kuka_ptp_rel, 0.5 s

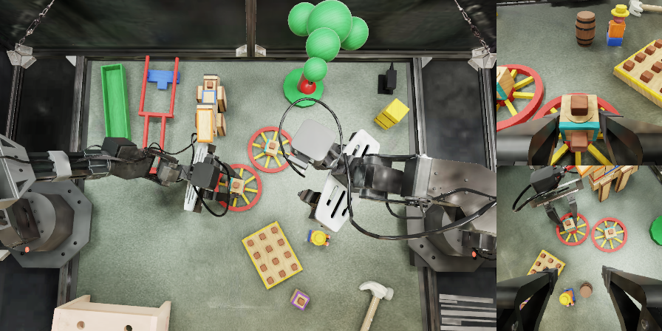R joints -11 -15 15 -3 66 23, 76 -105 269, 10 41 -91, 86 -49 -13, 48. L joints 25 16 46 54 -39 -25, 85 29 50, -18 -85 -50, -98 20 1, 31. Camera 14 -3 861, 15 1 -99, 1 -100 0

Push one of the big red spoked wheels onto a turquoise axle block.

R: GRIP(49.1)
L: PTP_REL {A1 0.04, A2 1.21, A3 -0.26, A4 -0.77, A5 -0.50, A6 1.14}
L: GRIP(0.0)
